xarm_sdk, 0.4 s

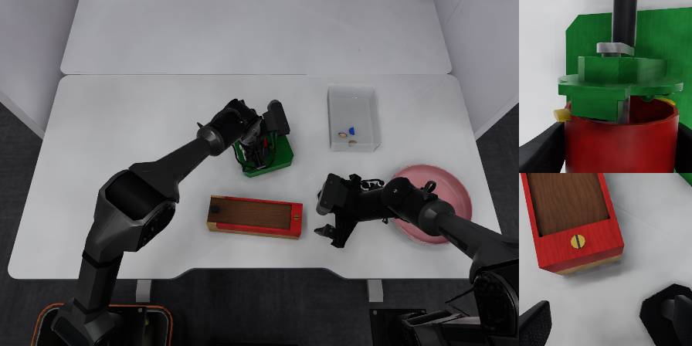R 249 -152 87, 16 47 -87, 94 -33 0, 86. L 445 13 80, 34 -9 -94, -91 -30 -30, 69. Camera -4 -4 876, 41 0 -91, 0 -100 0
right.set_servo_cartesian([248.9, -152.1, 86.6, -179.9, -29.8, 70.8])
right.set_gripper_position(730)
left.set_servo_cartesian([444.8, 12.6, 80.4, -162.4, -10.9, -74.9])
left.set_gripper_position(586)

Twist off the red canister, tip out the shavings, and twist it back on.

right.set_gripper_position(735)
left.set_servo_cartesian([448.6, 6.5, 80.4, -162.6, -10.4, -74.3])
left.set_gripper_position(498)
